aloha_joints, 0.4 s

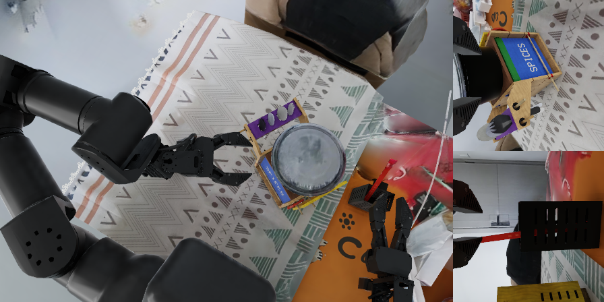R joints -68 -103 120 -134 121 30 28, 414 -296 192, 95 26 -18, -26 97 3, 35. L joints -86 67 -67 -151 -62 -54 -38, 318 54 250, 44 -61 -66, 87 46 16, 60. Camera 164 18 1035, 19 11 -98, 49 -87 0
[-1.501, 1.173, -1.171, -2.634, -1.086, -0.941, -0.660, 0.56, -1.182, -1.806, 2.089, -2.340, 2.107, 0.530, 0.487, 0.32]

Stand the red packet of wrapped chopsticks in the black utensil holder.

[-1.501, 1.173, -1.171, -2.634, -1.085, -0.941, -0.660, 0.55, -1.120, -1.965, 2.139, -2.406, 2.190, 0.592, 0.429, 0.33]
